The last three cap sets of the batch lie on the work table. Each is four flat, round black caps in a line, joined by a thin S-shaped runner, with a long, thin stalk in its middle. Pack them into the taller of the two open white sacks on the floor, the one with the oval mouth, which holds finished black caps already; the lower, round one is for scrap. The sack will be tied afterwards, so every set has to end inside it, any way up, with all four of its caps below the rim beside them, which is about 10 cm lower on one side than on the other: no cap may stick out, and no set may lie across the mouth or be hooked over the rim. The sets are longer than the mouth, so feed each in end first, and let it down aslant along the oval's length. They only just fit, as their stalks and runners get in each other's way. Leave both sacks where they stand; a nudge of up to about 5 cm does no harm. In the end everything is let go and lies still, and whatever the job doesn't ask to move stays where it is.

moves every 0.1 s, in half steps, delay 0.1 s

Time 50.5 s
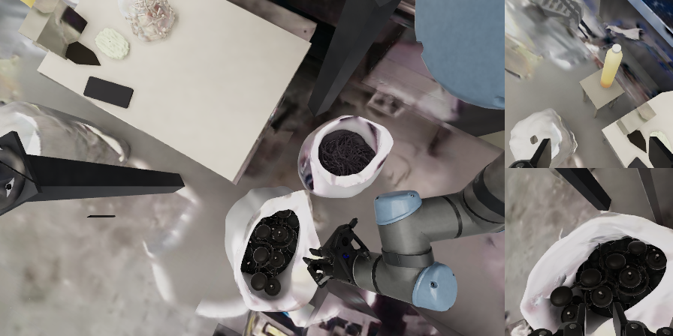C583 R520684203445583493562547562028 L281539330479588542588498548087

hold
hold
hold
hold
hold
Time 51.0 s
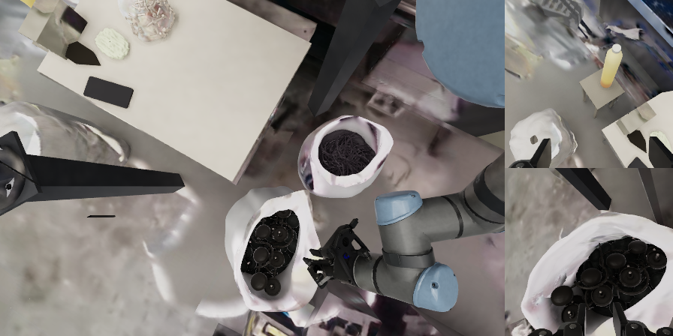C583 R520684203445583493562547562028 L281539330479588542588498548087

hold
hold
hold
hold
hold
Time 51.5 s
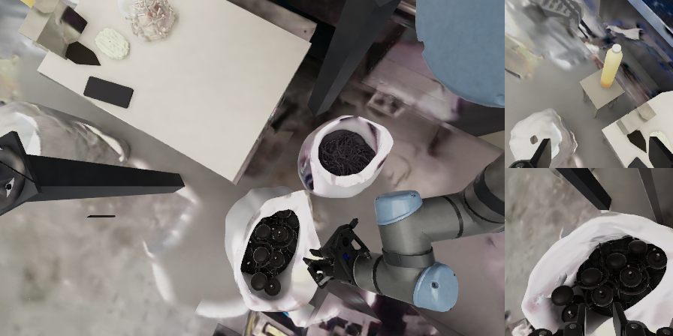C583 R520684203445583493562547562028 L281539330479588542588498548087

hold
hold
hold
hold
hold
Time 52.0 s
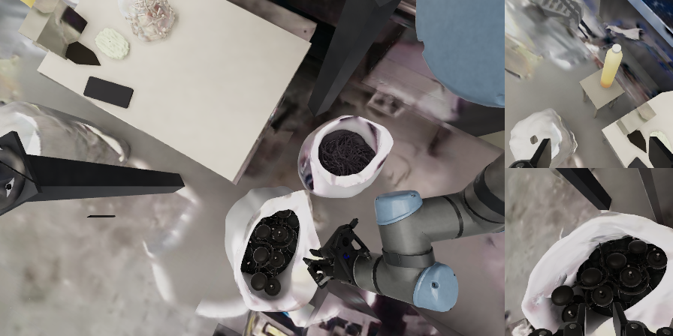C583 R520684203445583493562547562028 L281539330479588542588498548087

done
